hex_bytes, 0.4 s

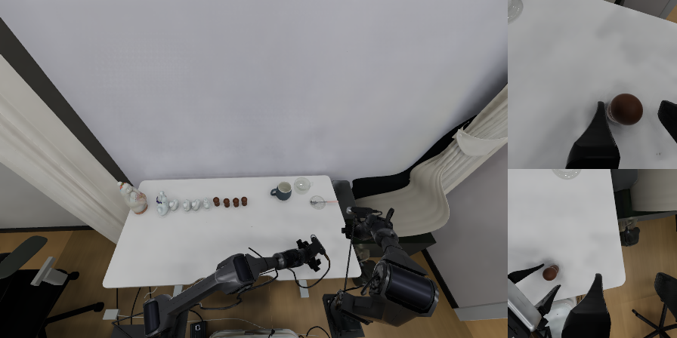R 427 825 324, 13 96 25, 99 -10 -13, 61. L 287 996 297, 59 75 30, 45 0 -89, 62. Camera 1057, 0 78 63, 100 -1 0

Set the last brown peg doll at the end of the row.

80080080080080080062B7F77FD8A48138027F66B9
